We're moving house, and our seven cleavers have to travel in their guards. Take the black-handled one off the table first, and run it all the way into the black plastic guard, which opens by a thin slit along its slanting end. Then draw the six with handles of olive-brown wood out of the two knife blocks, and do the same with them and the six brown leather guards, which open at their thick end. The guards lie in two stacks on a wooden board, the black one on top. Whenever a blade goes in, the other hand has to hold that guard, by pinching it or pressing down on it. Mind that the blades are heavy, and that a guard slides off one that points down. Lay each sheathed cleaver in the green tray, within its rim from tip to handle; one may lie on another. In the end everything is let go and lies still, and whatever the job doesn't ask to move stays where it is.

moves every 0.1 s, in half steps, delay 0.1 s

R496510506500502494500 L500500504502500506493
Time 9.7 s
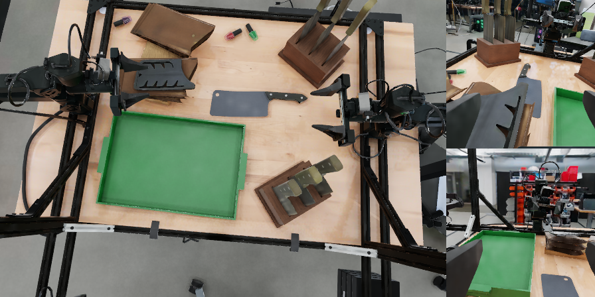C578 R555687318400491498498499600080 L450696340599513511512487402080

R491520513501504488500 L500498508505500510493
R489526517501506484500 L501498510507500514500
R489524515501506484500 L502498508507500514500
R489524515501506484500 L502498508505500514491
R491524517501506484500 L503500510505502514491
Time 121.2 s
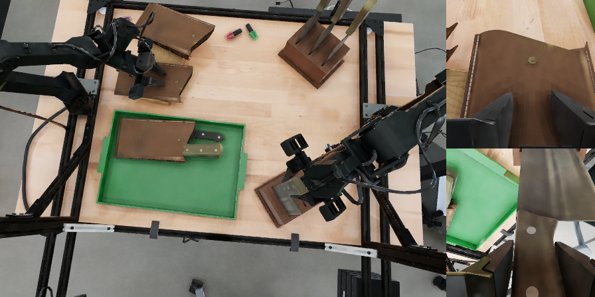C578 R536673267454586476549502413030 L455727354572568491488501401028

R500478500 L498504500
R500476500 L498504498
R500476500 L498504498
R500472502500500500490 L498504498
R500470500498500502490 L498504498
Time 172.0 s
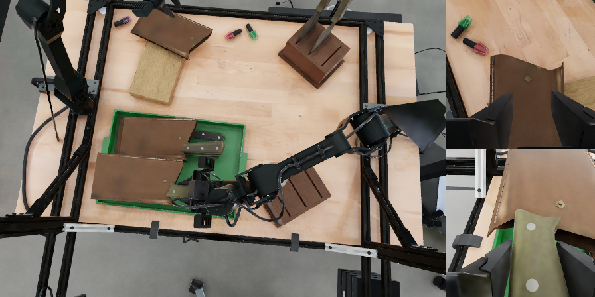C578 R471710267414550503504501600033 L466696392549583473451500413028

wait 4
R502530500
R502560496500500498490
R502556500
R502552498500500494490
R498548500500500494490
R496556500500500494490
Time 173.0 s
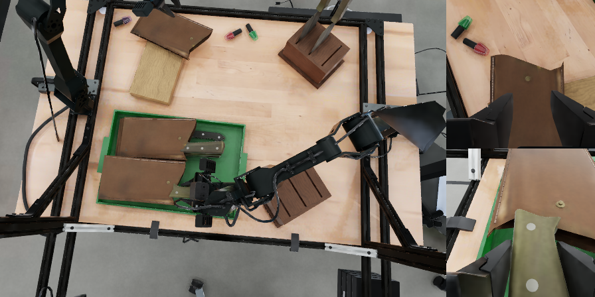C578 R471722267415553504504500600033 L466696392549583473451501413028

R498558500500500492490
R500546498498500494490
R500532498498500494490
R500520498
R498512500
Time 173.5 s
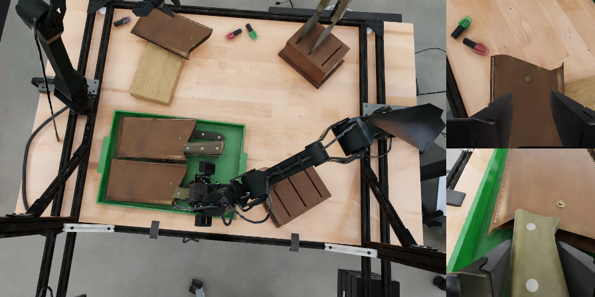C578 R471733267418557503504501600033 L466696392549583473451501413028

R498506502
hold
R500500498500500498514
R502500498500500498512
R500500500500500500510
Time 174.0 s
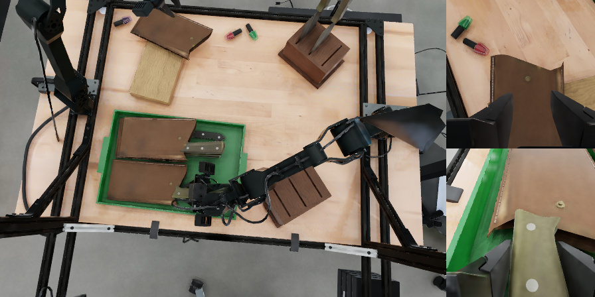C578 R471734267418557503505501600038 L466696392549583473451501413028

R502506502
R504508500
R504508502
R504486500
R506464502
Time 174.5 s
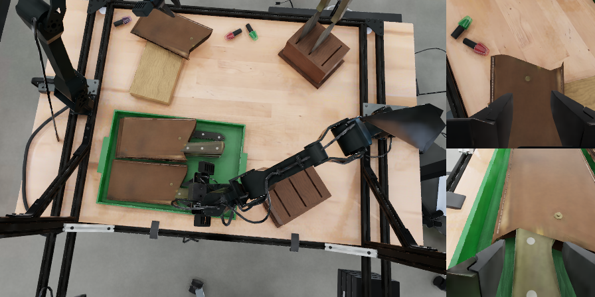C578 R470732267418556503505501600043 L466696392549583473451501413028

R518440503500500496500
R532432502498500492500
R557428512489504483500
R576430523481508477500
R585438541476516473500
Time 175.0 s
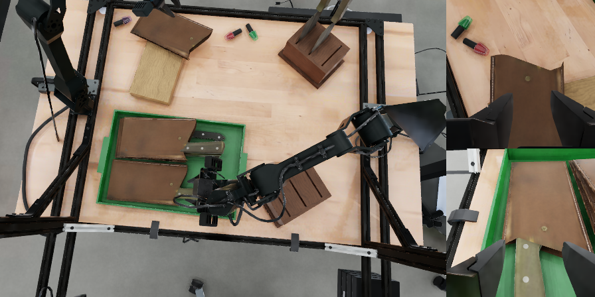C578 R478715269421562502507506600043 L466696392549583473451501413028

R585446549474520472500
R571460550478520475500
R561470546483520481500
R551478541485518485500
R551480545485518485500
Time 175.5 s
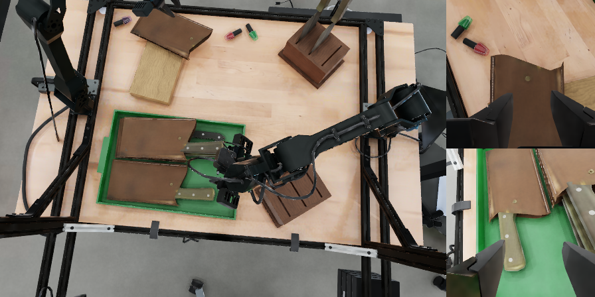C578 R495702280434575501526522594043 L466696392549583473451501413028

R551482547483522483500
R545484541487520485500
R545484543487522487500
R549484547485524487500
R543488539487520489500
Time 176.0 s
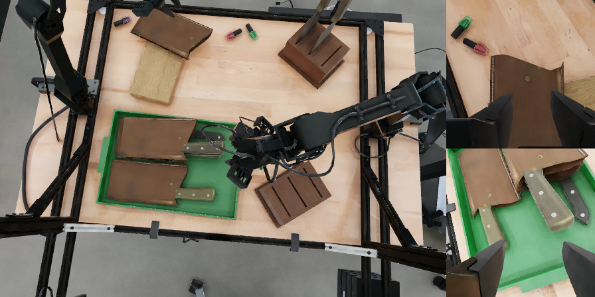C578 R506695291442582503545529584043 L466696392549583473451501413028

R543490539487522489500
R547488545485526489500
R536492538487522491500
R538492538487524491500
R547492543485528489500
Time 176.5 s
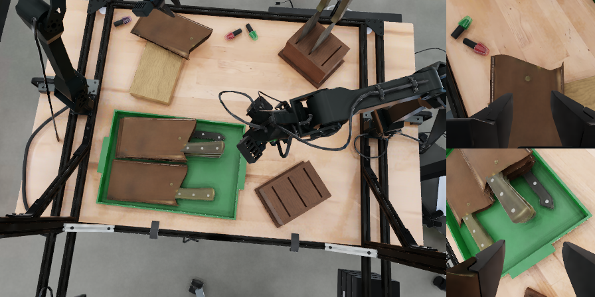C578 R516691301449586504563534569043 L466696392549583473451501413028

R536496534487522491500
R534494532488524493500
R543492539485530491500
R551490551483538489500
R551492547483536489500
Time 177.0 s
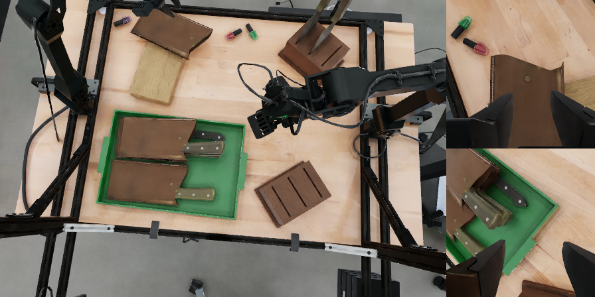C578 R526687312455589505580537547043 L466696392549583473451501413028

R549492545483536491500
R549492543484538493500
R547494539484538493500
R545494539484538493500
R542494537484540495500
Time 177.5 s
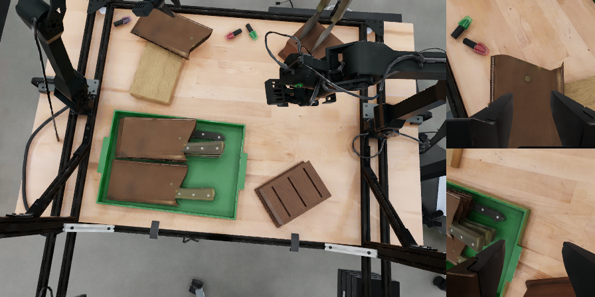C578 R537684323462592507592537513043 L466696392549583473451501413028

R542494537484540495500
R540494534484540495500
R540494534486538495500
R538494530486538497500
R538494530486540499500
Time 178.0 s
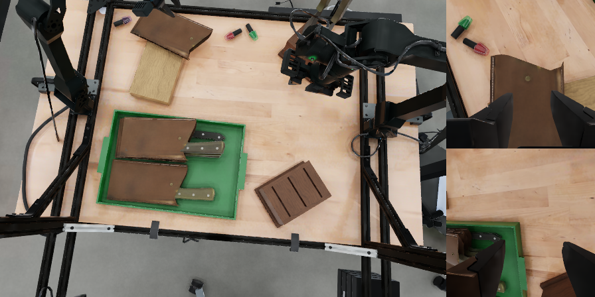C578 R547682332467594507591534476043 L466696392549583473451501413028

R536496528486540499500
R536496528486540499500
R534496528486540499500
R532496526486538499500
R530494526486540501500
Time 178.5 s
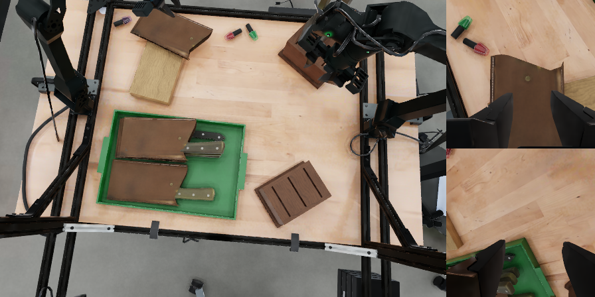C578 R555679340468595508576531443043 L466696392549583473451501413028

R530494526488540503500
R530494526488540503500
R528494526488540503500
R528494526486540503500
R526492524488540505500
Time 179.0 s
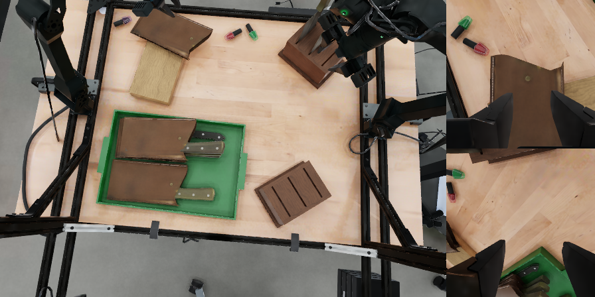C578 R562677347469594510551526418043 L466696392549583473451501413028

R526494526488540505500
R524494525488538507500
R524492527490540507500
R524494525490540507500
R522494527490540507500
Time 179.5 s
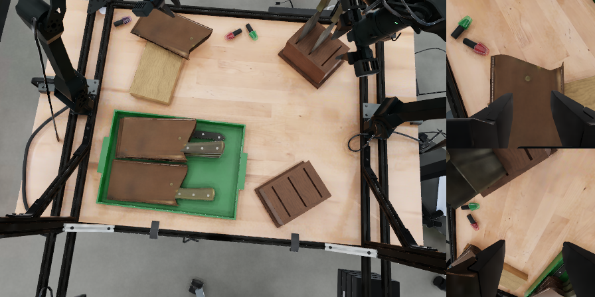C578 R568675354467593514518521404043 L466696392549583473451501413028

R522492529491540509500
R522492531491540509500
R522490531491540511500
R522490533493540510500
R522490533493540510500
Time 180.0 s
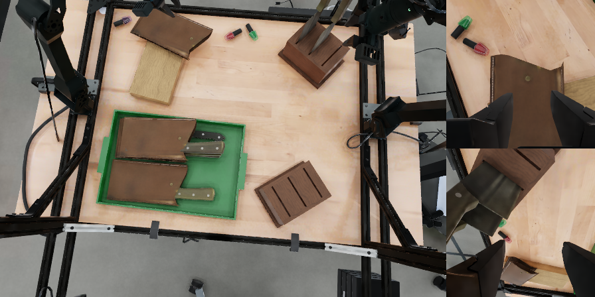C578 R574672362465592520482515403043 L466696392549583473451500413028

R522488535495540512505
R522486535495538514505
R522488535497536512500
R520488533497532510500
R511494519496520506500
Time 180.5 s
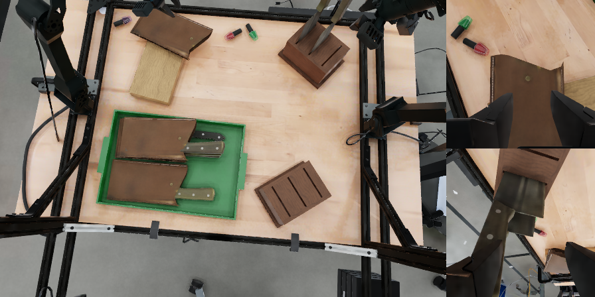C578 R579668371463588530450508414047 L466696392549583473451500413028

R509496515498514506500
R509496515498514506500
R509496515498516506500
R504498508498508504500
R504500506498506504500
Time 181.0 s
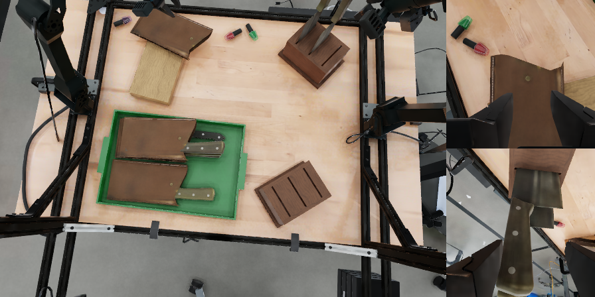C578 R582666376463586535437505422047 L466696392549583473451500413028

R506500508498506502500
R504500508498508502500
R504500508498508502500
R504500508498508502500
R504500508498506502500
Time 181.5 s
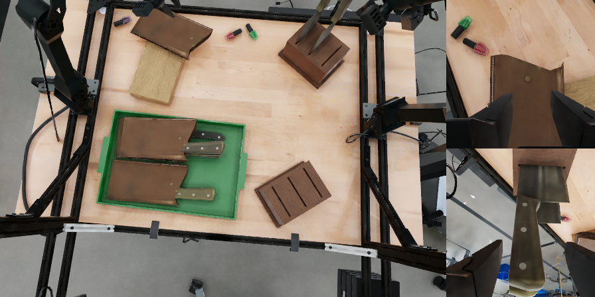C578 R583665377463585538433504426047 L466696392549583473451500413028

R502500504
R500504502
R500504500
R500504500
R500504500
R500506498
R500504498
R500504498
R500504500
R498504500
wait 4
R496512502 L500512500498500496500
R494522506498502500500 L500524500496498492500
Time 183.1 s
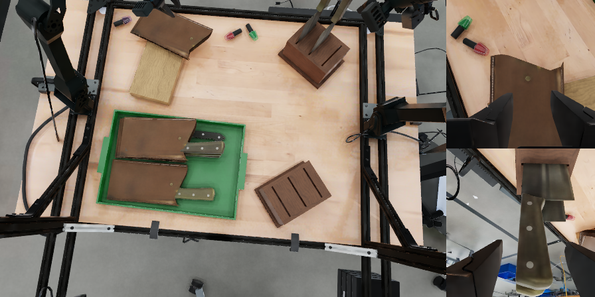C578 R584665378463585538431503427047 L466696392550582473451500413028

R493526508 L502530500493500488500
R493524508 L502528500493500488500
R492524506 L502528500495502490500
R494524506498500500500 L502530500495500490500
R494522506 L502526500496500492500
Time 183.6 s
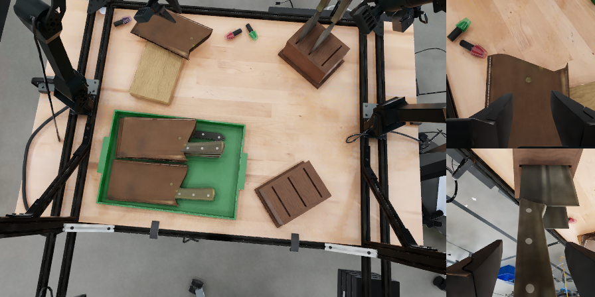C578 R582671380463585538431502428047 L467703392556576469451500413028

R492520506 L502524502495500490500
R492520506 L502526500495500490500
R492522506 L502530500493500490500
R492524506 L502530500493500490500
R493522508 L502528500495502490500
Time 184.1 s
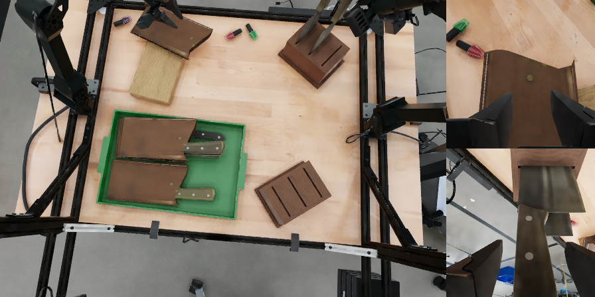C578 R580677382463585537431501428047 L467710392562570466452500412028

R493522508 L502530500495502490500
R496514504 L500518500498500494500
R494514504 L500518498496500494500
R492516506 L502522500496500494500
R491518511 L502528502496500494500
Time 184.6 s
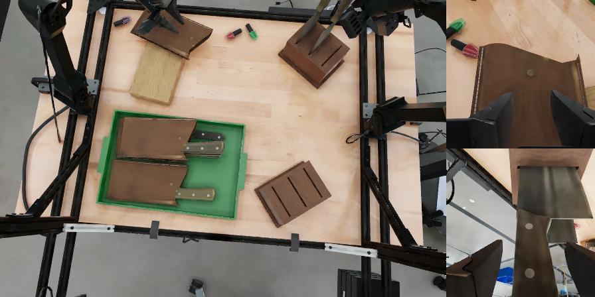C578 R578681383463585537431501428047 L467716391567565463451500413028

R493514508498500500500 L500522500498500494500
R491512509 L500522500
R487512511 L502524500
R493508508 L502516500
R498504504 L500506498
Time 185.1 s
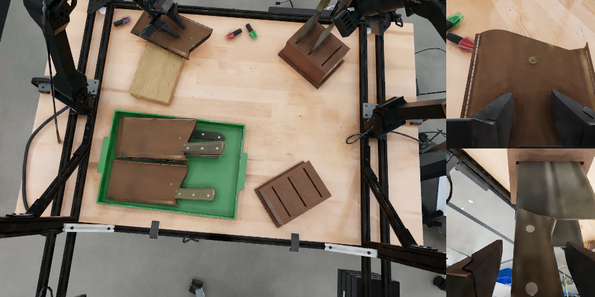C578 R575684386463586536431501428047 L467722392569562462452500412028

R500500500500500500460
R500500500500500500460
R500500500500500500465
R500500500500500500471
R500500500500500500471
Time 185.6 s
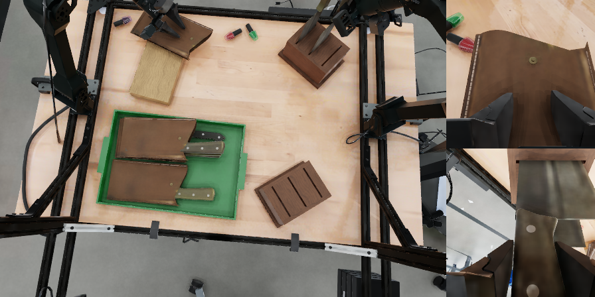C578 R575684386463586536431501428030 L467722392569562462452501412028

R500502500500500500471
R500490500
R500476500
R500468500
R500472498
R500470500
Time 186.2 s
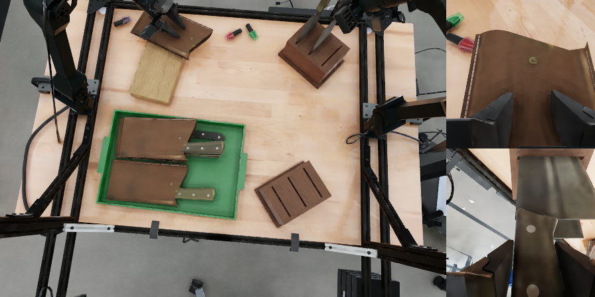C578 R576680386464586536431501428030 L467722391569562462452501412028

R500470500
R500468502
R500468502
R500468500
R500468500
